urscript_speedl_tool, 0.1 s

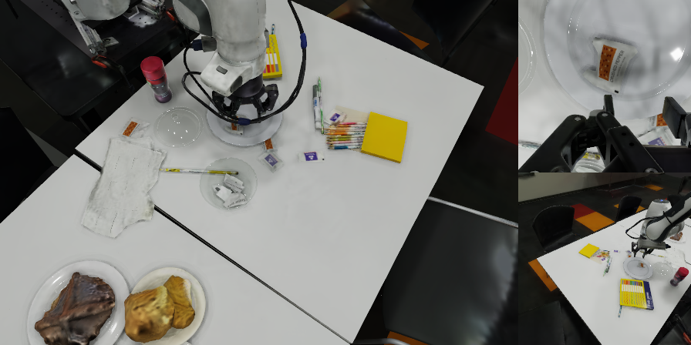R -26 656 483, 2 100 -1, 99 -2 12, 51. Camera 716, 0 89 46, 100 0 0

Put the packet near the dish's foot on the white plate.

speedl(in_tool([-0.194, 0.046, 0.004, 0.03, -0.02, -1.28]), a=5)
rq_move(109)
